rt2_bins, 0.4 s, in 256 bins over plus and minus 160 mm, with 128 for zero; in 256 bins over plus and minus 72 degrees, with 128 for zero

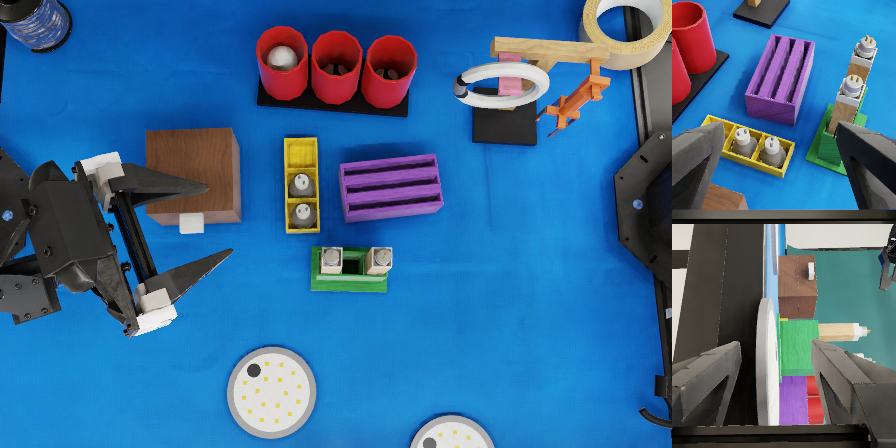R -357 -153 8, 52 85 0, 0 -1 100, 38. L -46 116 213, 34 -85 -40, -93 -37 0, 59. Camera -145 21 757, 17 -4 -98, -1 -100 4

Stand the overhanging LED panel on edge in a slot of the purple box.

0 128 128 128 128 128 128 255 128 128 128 128 128 128 6
